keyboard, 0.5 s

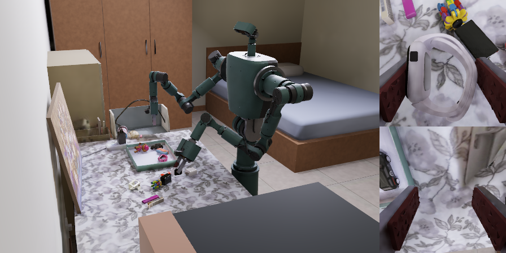R -212 737 2110, 0 100 1, -13 -1 99, 43. L -60 793 1588, -50 79 -37, -39 17 90, 47. Camera 872, 0 34 94, 100 0 0

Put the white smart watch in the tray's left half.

L> a90 f1 w98 k1 e27 l2 x17
